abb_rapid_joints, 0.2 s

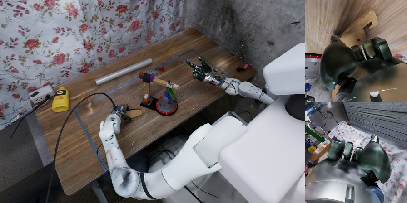R joints -85 -32 0 -111 93 -11 28, 452 -182 292, 45 30 84, -73 -42 54, 64, tips 36 -121 246, 38 -199 247, 37 -138 147, 59 -137 142, 72 -143 123. L joints 45 57 30 -84 33 -22 -15, 527 238 9, -6 -25 -97, 97 -25 0, 62, tips -39 137 233, -39 214 231, -9 153 138, 12 156 132, 27 165 118. Camera -57 482 1002, 47 -35 -81, -59 -80 0
T_ROB_R: MoveAbsJ [-84.6,-32.4,0.2,-110.7,93.3,-10.9,27.7], vmax, fine, tool0;
T_ROB_R: g_MoveTo 63.6;
T_ROB_R: Set_thumb [36.2,-120.9,246.3];
T_ROB_R: Set_index [38.3,-199.0,247.3];
T_ROB_R: Set_middle [36.8,-137.6,146.5];
T_ROB_R: Set_ring [59.1,-137.0,141.9];
T_ROB_R: Set_little [72.5,-143.1,123.0];
T_ROB_L: MoveAbsJ [45.1,56.6,29.9,-84.1,32.7,-22.4,-15.4], vmax, fine, tool0;
T_ROB_L: g_MoveTo 62.0;
T_ROB_L: Set_thumb [-39.5,137.2,233.3];
T_ROB_L: Set_index [-38.5,214.1,231.0];
T_ROB_L: Set_middle [-9.2,153.0,137.5];
T_ROB_L: Set_ring [12.3,155.6,131.7];
T_ROB_L: Set_little [26.6,165.2,118.3];

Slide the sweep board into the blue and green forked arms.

T_ROB_R: g_MoveTo 66.1;
T_ROB_R: Set_thumb [36.2,-121.0,246.3];
T_ROB_R: Set_index [38.4,-198.5,247.3];
T_ROB_L: MoveAbsJ [45.4,57.5,29.2,-85.7,31.7,-21.7,-16.4], vmax, fine, tool0;
T_ROB_L: g_MoveTo 18.6;
T_ROB_L: Set_thumb [-39.7,136.6,233.4];
T_ROB_L: Set_index [-38.4,213.6,231.0];
T_ROB_L: Set_ring [12.3,155.7,131.5];
